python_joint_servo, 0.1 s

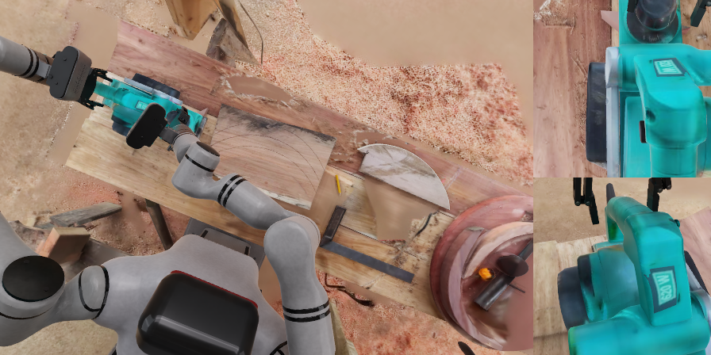R joints 106 119 -151 -47 -90 -41 184, 294 250 119, 13 49 -86, 97 -24 2, 63. L joints -23 -63 94 62 99 95 -82, 297 436 145, 0 -17 -98, -100 0 0, 63. Camera 322 -4 920, -8 -4 -100, 39 -92 0
right.servo_j([1.848, 2.085, -2.627, -0.828, -1.573, -0.711, 3.213])
right.gripper.move(0.063)
left.servo_j([-0.396, -1.097, 1.642, 1.080, 1.724, 1.659, -1.438])
left.gripper.move(0.063)

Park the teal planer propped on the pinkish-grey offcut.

right.servo_j([1.853, 2.021, -2.640, -0.921, -1.589, -0.729, 3.274])
right.gripper.move(0.064)
left.servo_j([-0.412, -1.064, 1.629, 1.071, 1.706, 1.694, -1.436])
left.gripper.move(0.064)
